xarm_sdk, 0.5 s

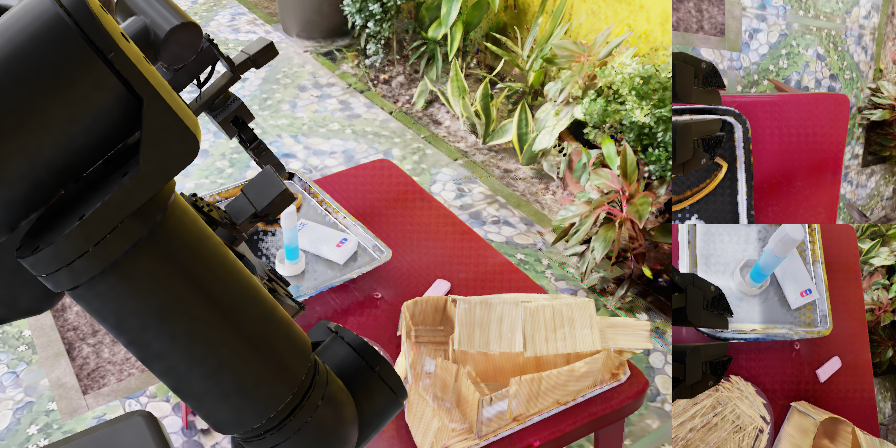R 302 78 53, 63 13 -77, 2 -99 -15, 15. L 431 388 53, 48 -15 -86, -3 -99 16, 14. Camera -25 -615 740, 40 70 -59, 86 -50 0
right.set_servo_cartesian([302.1, 77.8, 53.0, -168.6, -38.7, -6.2])
right.set_gripper_position(151)
left.set_servo_cartesian([431.2, 387.5, 52.6, 169.6, -28.6, 3.2])
left.set_gripper_position(149)

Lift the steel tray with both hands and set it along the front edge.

right.set_servo_cartesian([280.2, 73.6, 34.9, -168.7, -38.7, -6.6])
right.set_gripper_position(0)
left.set_servo_cartesian([415.8, 381.5, 35.1, 169.4, -28.8, 2.8])
left.set_gripper_position(0)
